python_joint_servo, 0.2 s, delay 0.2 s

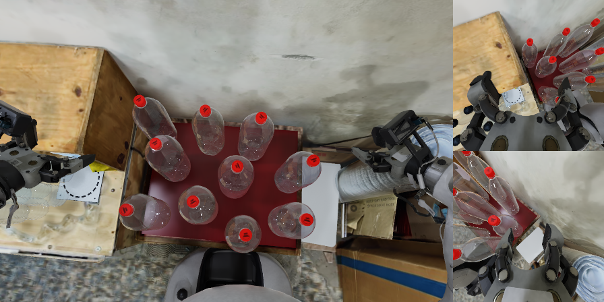R joints -77 -43 106 -120 -18 -21 77, 432 -278 375, 59 52 -62, 65 -76 -1, 62. L joints 90 -43 -136 -131 10 -9 -87, 371 365 466, 72 -30 -63, -39 -92 0, 121. Camera 227 38 974, 27 1 -96, 5 -100 0
right.servo_j([-1.343, -0.745, 1.845, -2.096, -0.313, -0.361, 1.341])
right.gripper.move(0.062)
left.servo_j([1.564, -0.749, -2.368, -2.282, 0.177, -0.152, -1.523])
left.gripper.move(0.121)

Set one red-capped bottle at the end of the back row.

right.servo_j([-1.262, -0.618, 1.656, -2.094, -0.196, -0.451, 1.267])
left.servo_j([1.797, -0.711, -2.637, -2.143, -0.064, -0.400, -1.533])
